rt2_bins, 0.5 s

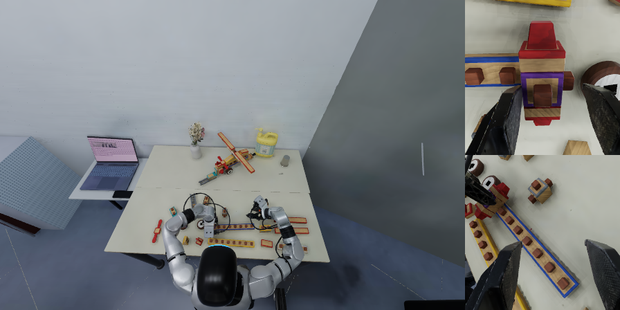R 326 -128 132, 27 72 -64, 73 -59 -36, 50. L 280 92 50, -1 1 -100, -5 100 1, 50. Camera -57 -44 1066, 65 2 -76, 3 -100 -1

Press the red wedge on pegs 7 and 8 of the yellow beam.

0 98 103 108 103 118 165 97 129 128 141 128 128 128 106
